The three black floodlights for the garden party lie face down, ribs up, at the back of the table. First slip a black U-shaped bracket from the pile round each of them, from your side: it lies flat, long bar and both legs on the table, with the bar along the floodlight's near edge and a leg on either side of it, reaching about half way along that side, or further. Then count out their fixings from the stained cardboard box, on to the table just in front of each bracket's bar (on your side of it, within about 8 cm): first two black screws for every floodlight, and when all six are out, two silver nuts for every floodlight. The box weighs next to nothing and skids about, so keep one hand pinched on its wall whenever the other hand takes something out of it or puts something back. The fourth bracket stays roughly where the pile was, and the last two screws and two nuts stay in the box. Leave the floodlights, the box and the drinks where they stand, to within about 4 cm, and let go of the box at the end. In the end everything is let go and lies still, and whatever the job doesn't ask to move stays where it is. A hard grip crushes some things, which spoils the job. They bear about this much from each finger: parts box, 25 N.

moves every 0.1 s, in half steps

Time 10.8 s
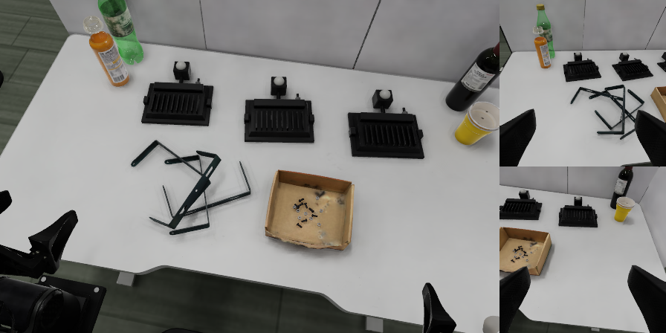C563 R576619266509549586600494493100 L434610291527545585596495472100

L510496508492504501460
L517490517486508503460
L542486541468520504460
L564480562454528504460
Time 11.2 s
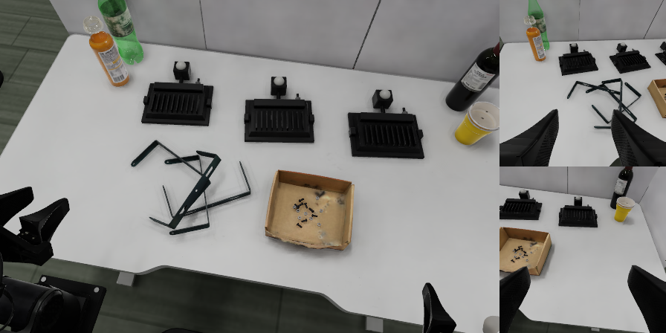C563 R576619266509549586600494493100 L437610295530556577594494468044

L584494582436536508467
L594510595426538509484
L600542594425538510500
L599566586425536510500
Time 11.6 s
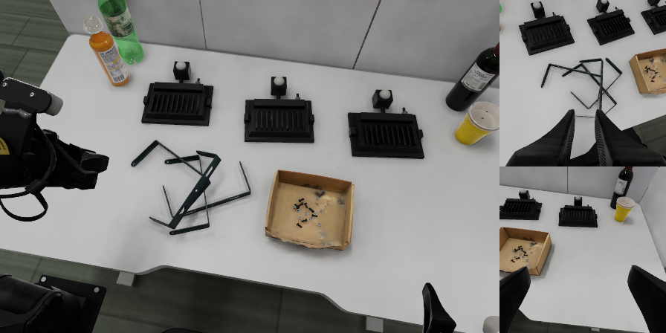C563 R576619266509549586600494493100 L452613311537584540587482455020

L594588572432530508500
L591600563440528505500
L584614550446524504500
L581618540449524501500
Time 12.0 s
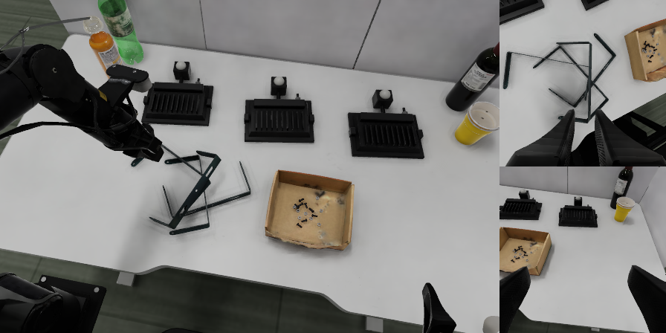C563 R576619266509549586600494493100 L465632322536593501582469452020

L572620528453520500500
L564618519457518500500
L550592509469512499500
L537566503479510498500
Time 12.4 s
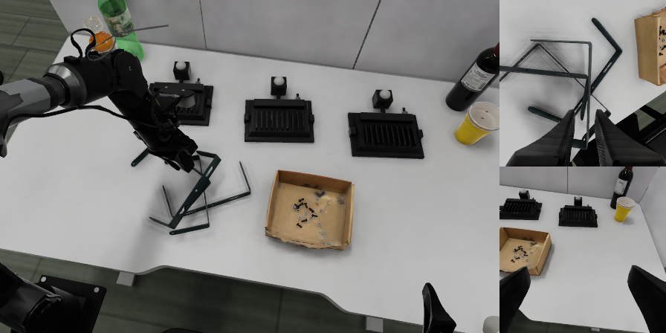C563 R576619266509549586600494493100 L474651326533591477579460454020

L525532502489506498500
L516512501495504497500
L512500500
L510498498
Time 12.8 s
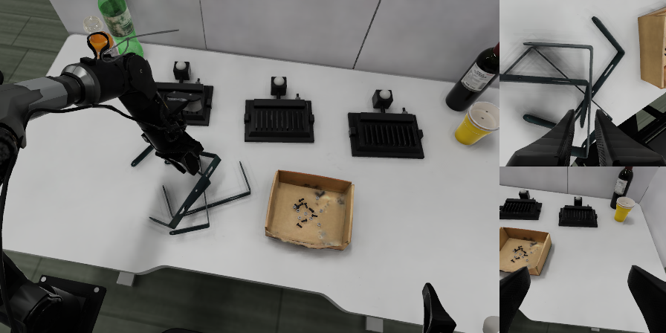C563 R576619266509549586600494493100 L476654326533591474578458454020

L508498499
L508500497
L508500497
L506500497
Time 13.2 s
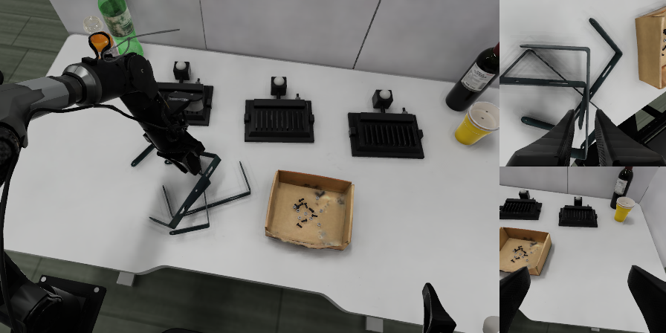C563 R576619266509549586600494493100 L476654326534590474578458453020

hold
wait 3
L502506498
L503512495
L508526490500500498500
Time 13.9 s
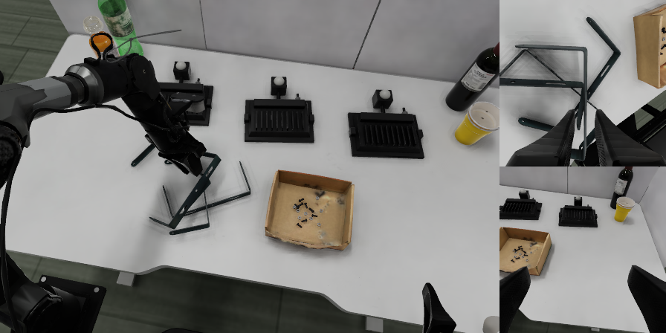C563 R576619266509549586600494493100 L477654325534590473577457453020

L514538485501498496500
L514544485
L512542490
L507530495
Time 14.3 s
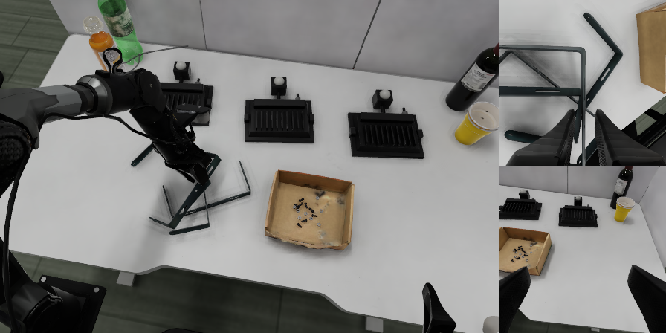C563 R576619266509549586600494493100 L479660324536589473576455453020

L505522495
L502514498500500502480
L500510498500500502480
L498506498500498502494
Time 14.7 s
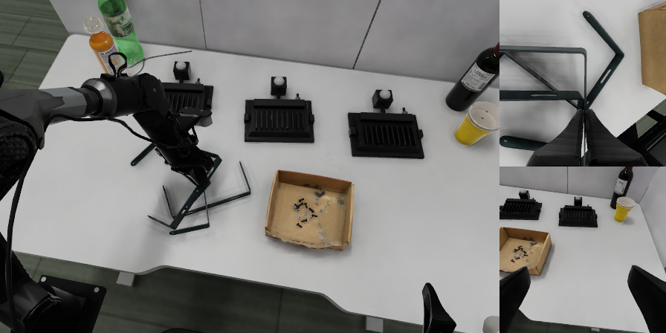C563 R576619266509549586600494493100 L481662323536589473576455453002

L496506499
L496506501
L496506499
L496496499
L496484499
L496460499
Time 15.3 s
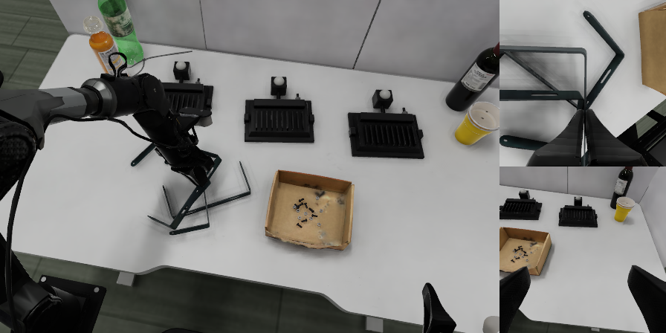C563 R576619266509549586600494493100 L480661323536589473577455454002

L496436499
L498428498
L500430500
L500454500
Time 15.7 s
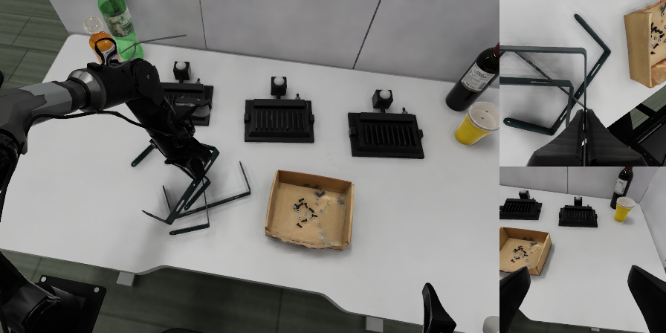C563 R576619266509549586600494493100 L480652323536590473577456454002

L498472500
L498484500
L498486502
L500486502
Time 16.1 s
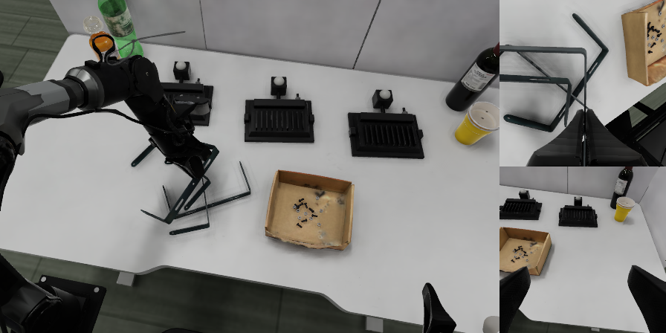C563 R576619266509549586600494493100 L480652322535590473577456454002

L500484502
L500488502
L500492502
hold
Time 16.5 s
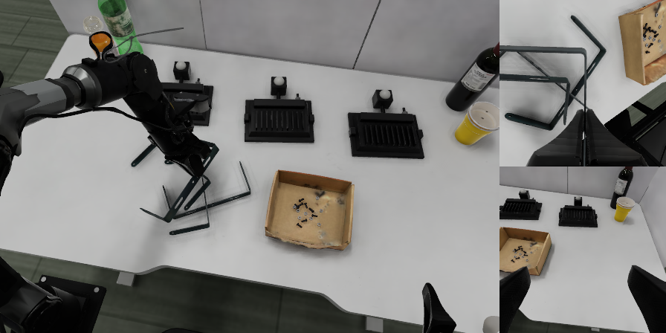C563 R576619266509549586600494493100 L480650323536590473577456454002

hold
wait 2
L494502513506508501498
L490504524513516502498
L479512553524536508498
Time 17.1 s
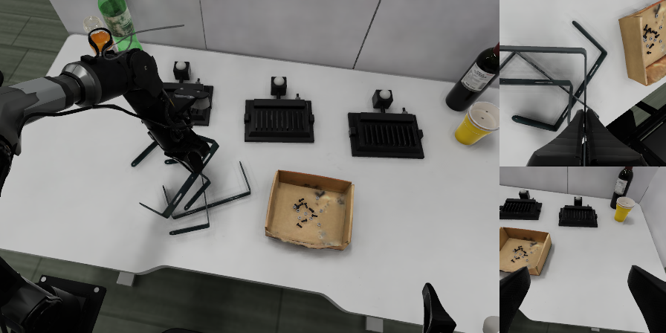C563 R576619266509549586600494493100 L480649324535591475576457450002

L469522577533554514498
L459534599538570521498
L453542608539578525498
L449550611536584530498
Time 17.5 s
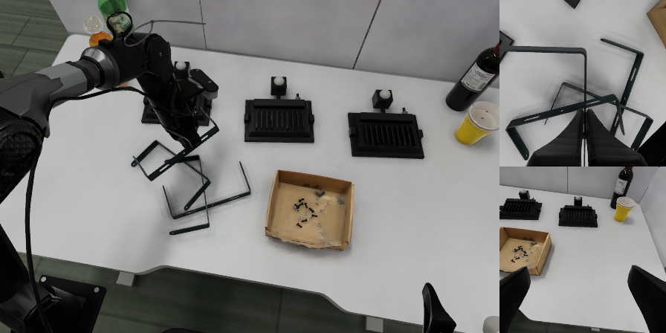C563 R576619266509549586600494493100 L474654341516598487552480417002

L447556613532586533498
L451560609526582534498
L454560602522578533498
L466550579515558526498
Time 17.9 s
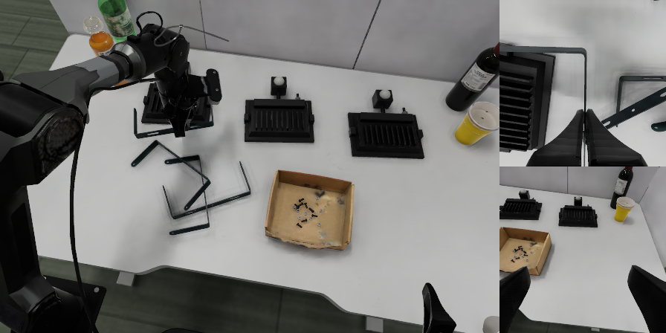C563 R576619266509549586600494493100 L467662357495600498511498401002

L474540558509542519498
L484526535506524511498
L491516520503512506498
L494510511502506502498
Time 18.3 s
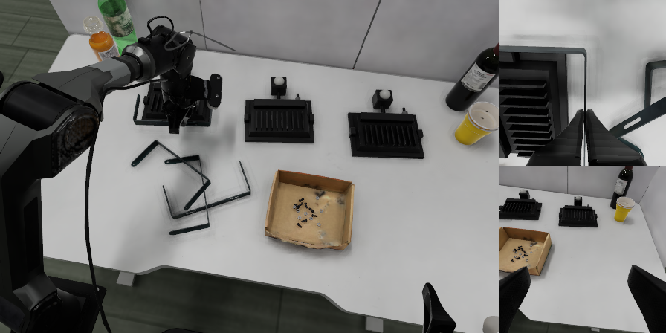C563 R576619266509549586600494493100 L465666361489599501498501400002

L496508509
L497508507
L497508507
L497506507
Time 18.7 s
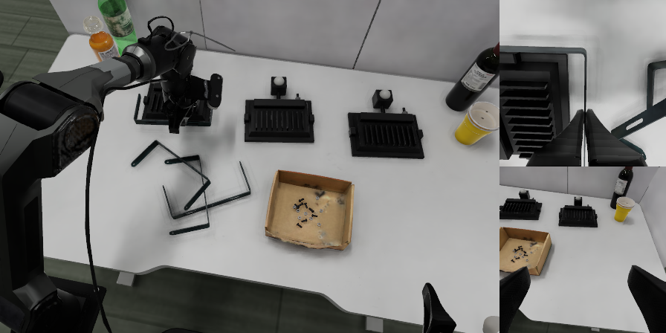C563 R576619266509549586600494493100 L465666362489599502497501400002

L497506505
L498502502
hold
hold
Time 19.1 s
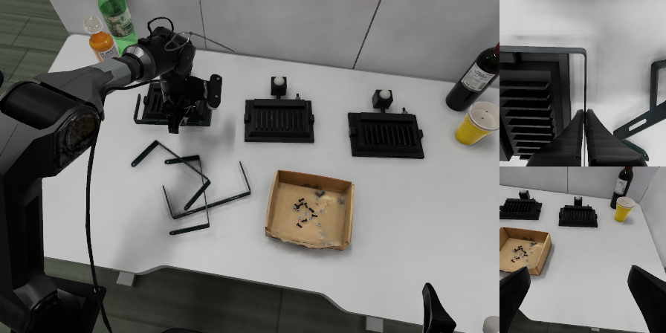C563 R576619266509549586600494493100 L465667362489599502497501400002

hold
L498502502
L499504504
L497512507500498498498
L497518509
L499524508
